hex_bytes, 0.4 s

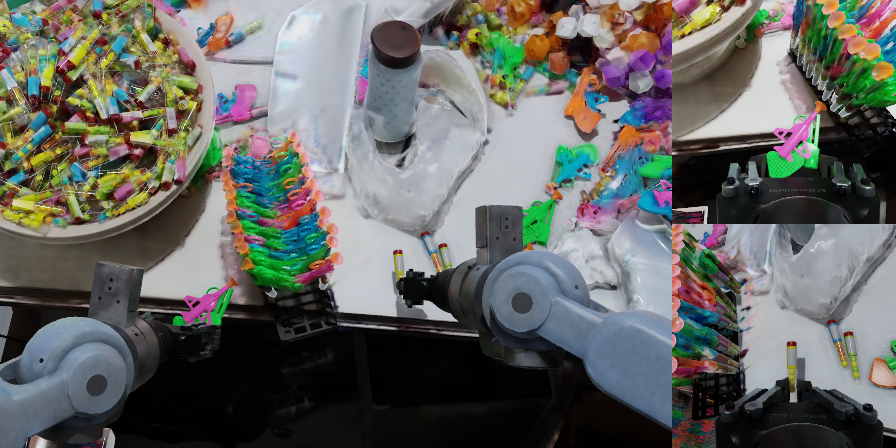R 81 1050 457, -34 84 41, 94 33 11, 8. L -167 1054 407, 21 85 47, 97 -12 -22, 57. Camera 1093, 0 89 46, 100 0 0

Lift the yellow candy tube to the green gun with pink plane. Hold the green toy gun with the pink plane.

7CD83C7C489E8577E3FFF72385F7637688917B1D93
